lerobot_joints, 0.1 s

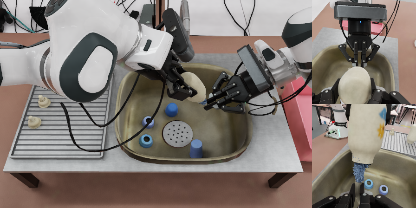R joints 35 1 -11 -132 72 118 -133, 408 -132 270, -19 83 -53, 95 30 12, 12. L joints -18 5 -38 -115 -28 154 45, 395 -67 376, 14 -64 -75, -98 -22 0, 55. Camera -1 7 873, 56 1 -83, 2 -100 0
{"right_j1.pos": 35.4, "right_j2.pos": 1.1, "right_j3.pos": -11.1, "right_j4.pos": -131.9, "right_j5.pos": 71.8, "right_j6.pos": 118.0, "right_j7.pos": -132.5, "right_grip.pos": 14, "left_j1.pos": -17.7, "left_j2.pos": 5.2, "left_j3.pos": -38.1, "left_j4.pos": -115.0, "left_j5.pos": -28.3, "left_j6.pos": 153.6, "left_j7.pos": 44.6, "left_grip.pos": 61}

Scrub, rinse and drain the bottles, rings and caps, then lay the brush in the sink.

{"right_j1.pos": 36.1, "right_j2.pos": -1.5, "right_j3.pos": -9.9, "right_j4.pos": -131.7, "right_j5.pos": 69.6, "right_j6.pos": 119.7, "right_j7.pos": -128.3, "right_grip.pos": 0, "left_j1.pos": -17.7, "left_j2.pos": 5.2, "left_j3.pos": -38.1, "left_j4.pos": -115.0, "left_j5.pos": -28.3, "left_j6.pos": 153.7, "left_j7.pos": 44.6, "left_grip.pos": 17}
